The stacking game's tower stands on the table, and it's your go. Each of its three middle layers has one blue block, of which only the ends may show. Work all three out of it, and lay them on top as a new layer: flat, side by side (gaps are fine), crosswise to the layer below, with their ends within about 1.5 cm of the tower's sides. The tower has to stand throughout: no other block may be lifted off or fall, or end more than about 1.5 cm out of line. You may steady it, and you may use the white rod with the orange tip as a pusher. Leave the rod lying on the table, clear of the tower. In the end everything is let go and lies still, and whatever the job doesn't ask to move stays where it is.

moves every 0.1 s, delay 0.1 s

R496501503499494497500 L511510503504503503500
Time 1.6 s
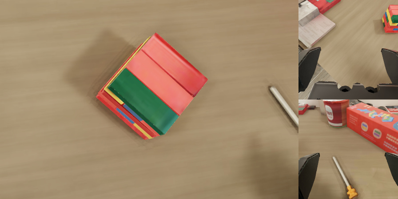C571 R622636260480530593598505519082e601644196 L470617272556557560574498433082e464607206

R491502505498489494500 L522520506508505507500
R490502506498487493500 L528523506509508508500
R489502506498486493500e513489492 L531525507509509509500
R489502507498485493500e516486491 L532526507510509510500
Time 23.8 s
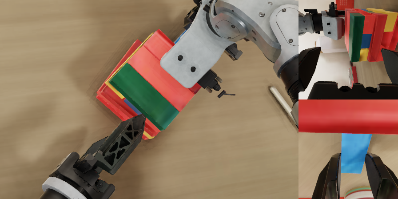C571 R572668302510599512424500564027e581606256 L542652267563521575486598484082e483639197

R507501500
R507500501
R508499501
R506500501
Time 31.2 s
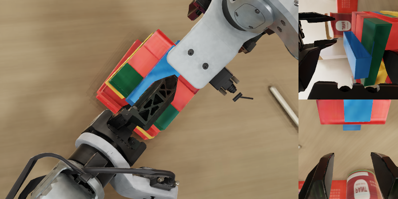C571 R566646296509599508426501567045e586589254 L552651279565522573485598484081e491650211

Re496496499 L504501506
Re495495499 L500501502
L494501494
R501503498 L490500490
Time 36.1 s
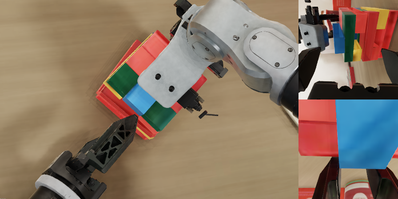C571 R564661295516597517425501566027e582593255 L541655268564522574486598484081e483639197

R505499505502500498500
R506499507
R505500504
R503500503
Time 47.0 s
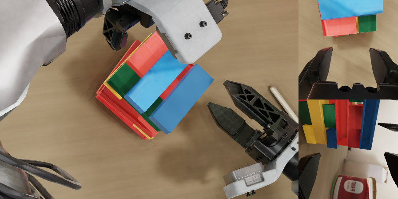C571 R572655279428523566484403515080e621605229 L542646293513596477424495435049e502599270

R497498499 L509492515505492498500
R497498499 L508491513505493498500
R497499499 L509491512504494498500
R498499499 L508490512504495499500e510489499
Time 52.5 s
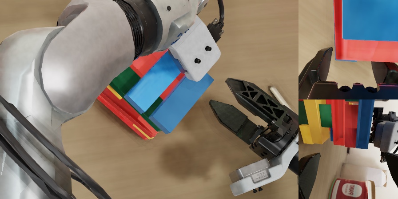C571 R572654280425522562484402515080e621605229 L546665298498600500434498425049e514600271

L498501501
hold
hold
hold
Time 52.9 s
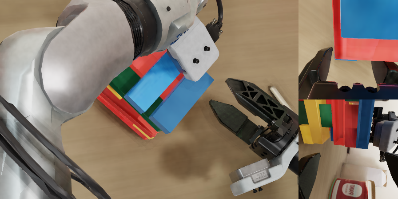C571 R572654280425522562484402515080e621605229 L546666298497600500434498425049e514600271

hold
L501499502503502503495
L502498504505504505495
L502498504504504504494
L502497504502502501495
L501497503501501500494
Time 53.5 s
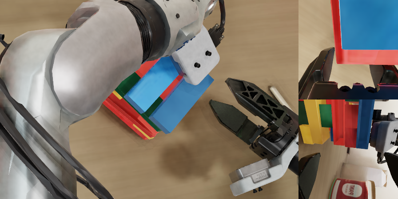C571 R572654280425522562484402515080e621605229 L546666299493600504432498427042e516600271

L501498502501501500494
L501498501501501500494
L502498501501500500494
L502498500500500500494
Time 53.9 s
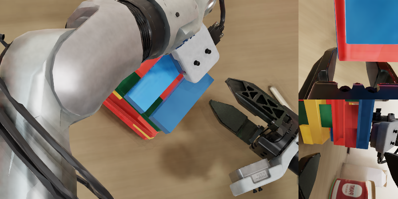C571 R572654280425522562484402515080e621605229 L546666300493600504431499428034e516600271

L501499500500500500494
L500499501500500500494
L500499500500500500494
L500499500500500500494
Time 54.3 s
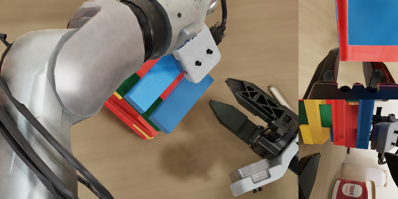C571 R572654280425522562484402515080e621605229 L546665300493600505431499428027e516600270

L500500500500500500495
L500500500500500500495
L500501501500500500507
L501501502
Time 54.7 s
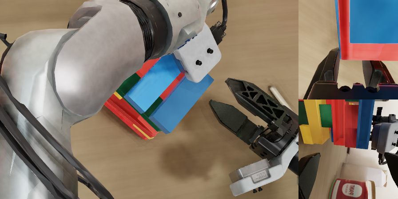C571 R572654280425522562484402515080e621605229 L546665300493600505431499428027e516600270

L502501504
L502501504
L501502505
L501502504
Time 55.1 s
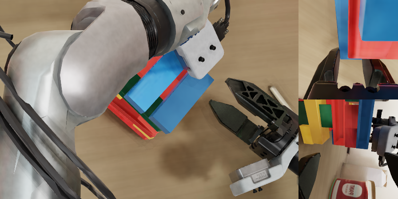C571 R572654280425522562484402515080e621605229 L547665301493600505431499428027e517601270

L500502502
hold
hold
hold
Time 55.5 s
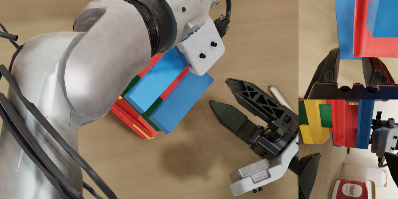C571 R572654280425522562484402515080e621605229 L547665302493600505431499428027e518601270

hold
hold
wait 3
L501500504
L503500507
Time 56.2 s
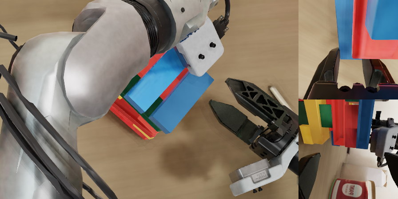C571 R572654280425522562484402515080e621605229 L547665302493600505431499428027e518602270

L504499510501500499500
L505499510
L504499511503500498500
L504498512505500497500
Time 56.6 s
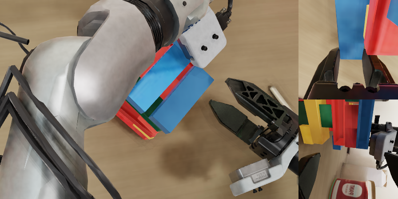C571 R572654280425522562484402515080e621605229 L549666305494600506431500428027e520604270

L504492512506500495500
L504488512506500495500
L504470509505501496500
L506455506503502498500
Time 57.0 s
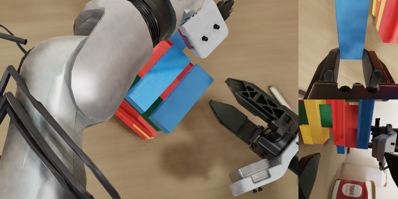C571 R572654280425522562484402515080e621605229 L550661309500599512431509428027e519601270

L503449502502505499500
L503453499501508500500
L500467495500514500500
L500480492500520501500
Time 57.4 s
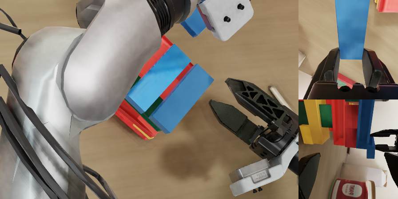C571 R572654280425522562484402515080e621605229 L550645310501599515425511434027e517594269

L497489492501523502500
L499493491502525502500
L498495491502525502500
L499497492502524502500
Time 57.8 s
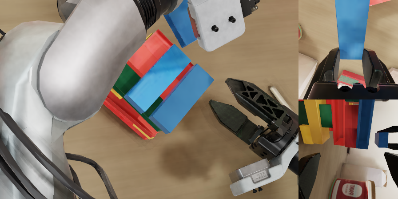C571 R572654280425522562484402515080e621605229 L548642308503599515410509456027e513591269

L499498492502524502500
L498498492501524502500
L498498491501524502500
L499498491502524502500
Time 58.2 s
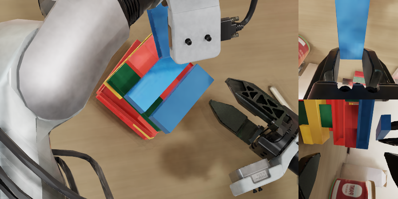C571 R572654280425522562484402515080e621605229 L547642305504599515402507483027e510591269

L499499492502524502500
L499499491502525502500e495504501
L500499491501524501500e496505501
L500500491501524501500
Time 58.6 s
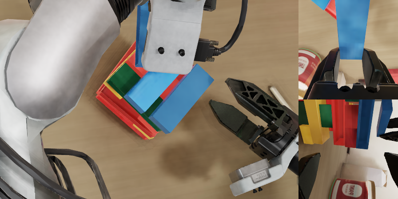C571 R572654280425522562484402515080e621605229 L545643302506599515401504512027e509591269

L502501490501524501500
L502504489501524502500
L504506489501522502500
L505506489501519502500
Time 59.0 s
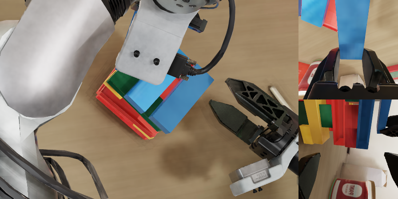C571 R572654280425522562484402515080e621605229 L546643299508599515408502538027e509592269

L505505490500516501500
L505504491500513501500
L505504492500512501500
L505504493500511500500
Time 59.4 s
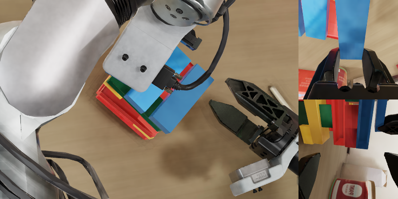C571 R572654280425522562484402515080e621605229 L547645297509599515415500553027e509592269

L505504493500510500500
L505504493500510500500
L504503494500507500500
L503502495499504500500
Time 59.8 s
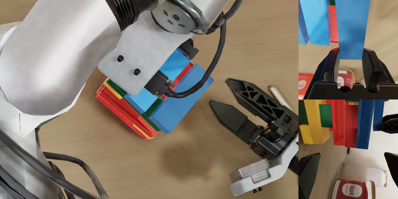C571 R572654280425522562484402515080e621605229 L547646296510599514421499561027e510593269

L503500496
L502500497
L502500498
L503500498
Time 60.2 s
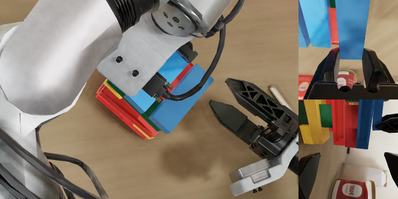C571 R572654280425522562484402515080e621605229 L547646295509599514421499562027e510593270

L502500498
L502500499
hold
hold
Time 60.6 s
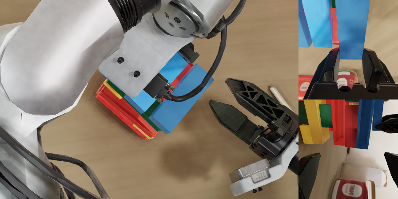C571 R572654280425522562484402515080e621605229 L548646295510599513422499562027e510593270

hold
hold
L502506499498502501500
L503511498496503501500
L502514501497502503500
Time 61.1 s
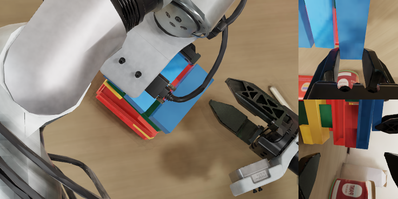C571 R572654280425522562484402515080e621605229 L550648294510599510423502564027e512594270

L500512503498500503500
L500509502498500503500
L499507502
L499504501
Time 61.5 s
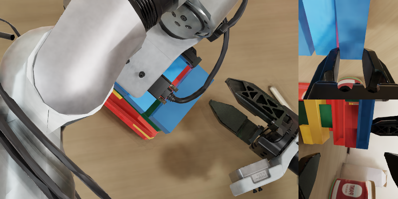C571 R572654280425522562484402515080e621605229 L550651294508599506424502565027e516597270

L500503501
L500502500500499501514
L499502500500500501506
L498501501
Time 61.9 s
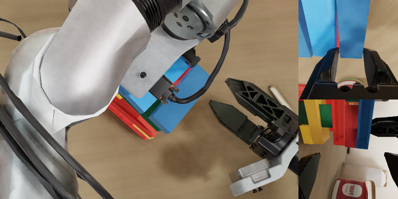C571 R572654280425522562484402515080e621605229 L551652294508600506424502565036e517597270

L498501501
L498501501
hold
hold
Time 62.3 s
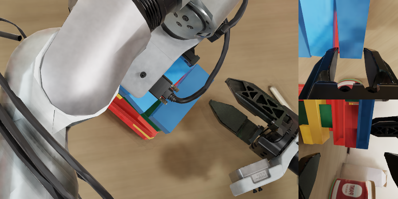C571 R572654280425522562484402515080e621605229 L551652294507600506424502565033e517597270

L499497501
L499492501501499499500
L498484501503499498500e489484498
L500477498505500496500e483479496
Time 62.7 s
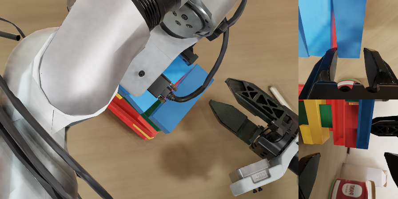C571 R572654280425522562484402515080e621604228 L549650295508599508423501564033e514595270

R506497495 L493474496505498495500
R513495490 L486474494504495495500
R515494486 L480480496503492496513
R512495486 L479489498502491498513
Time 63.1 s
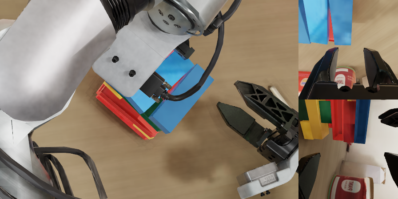C571 R576652278425521563484402514080e622603226 L544641294512598515419501559038e505589268

R510496488 L480495500501491499508
R505498492 L489497499501494499500
R504498493 L492497500501495499514
R505498494 L492497500501495499513
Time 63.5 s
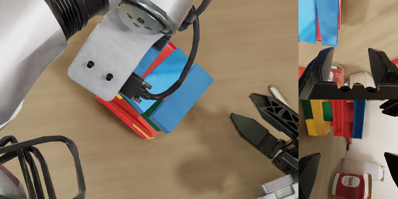C571 R578651275425521562484402515080e623601223 L538640295511598518414500551052e498587266

R506498494 L491496501501495498507
R505498495 L493497500501496498500
R504499495 L495497501501497499500
R504499496 L496497501500497499500
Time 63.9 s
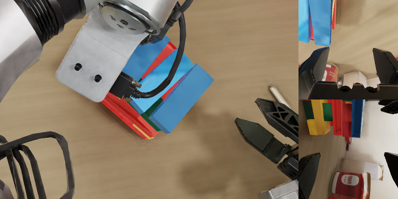C571 R580650273425521562484402515080e623600222 L534639295511597520411500546058e495587264

R504499496 L496497501
R504500496 L495497500500497499500
R503499497 L495497501
R503500498 L498498500501498499500
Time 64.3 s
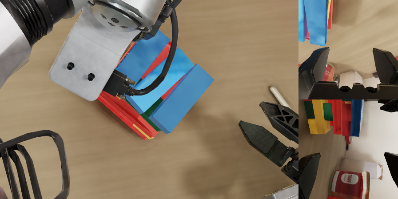C571 R581650272424521562485402515080e623600221 L532639296510597520410501543058e494587264

R503500498 L500498500
R502501498 L501498500
R502501499 L502498500
R502501499 L502498500
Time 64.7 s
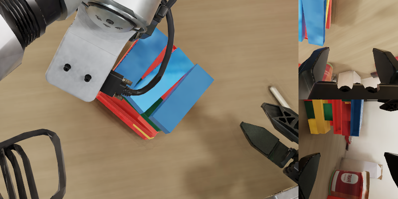C571 R581650272424521562485402514080e623600221 L531639296510597521409501542058e493587263

R502501499 L502498500
L501498500
hold
hold
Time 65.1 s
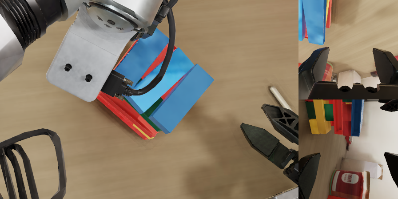C571 R581650272424521562484402515080e623599221 L532638296511597521409501542058e493587263

hold
hold
hold
hold
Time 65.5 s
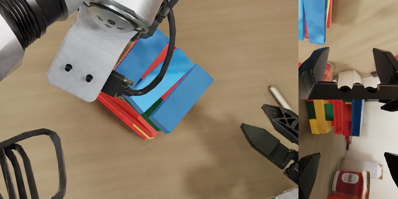C571 R581650272424522562484402515080e623599221 L532638296511597521409501542058e493587263

hold
hold
hold
hold
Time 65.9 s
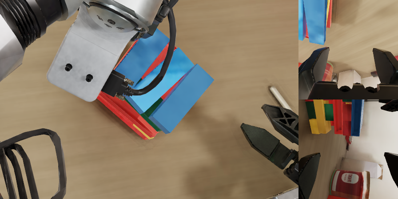C571 R581650272424521562484402515080e623599221 L532638296511597521409501542058e493587263

hold
hold
hold
hold
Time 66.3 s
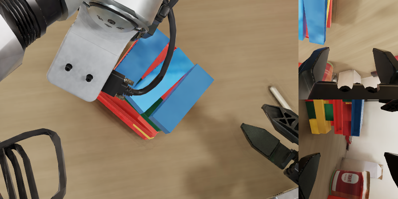C571 R581650272424521562484402515080e623599221 L532638296511597521409501542058e493587263

done
